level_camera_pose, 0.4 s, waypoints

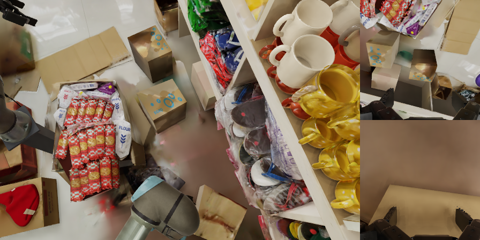R 73 1447 -77, 57 78 -27, 24 15 96, 88. L -514 661 598, 40 87 30, -62 1 79, 88. Camera 1087, 0 95 31, 100 0 0
R518862231557578473524515596088 L371665399540587530438501579088

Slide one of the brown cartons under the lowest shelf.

R524862224560577480512516598088
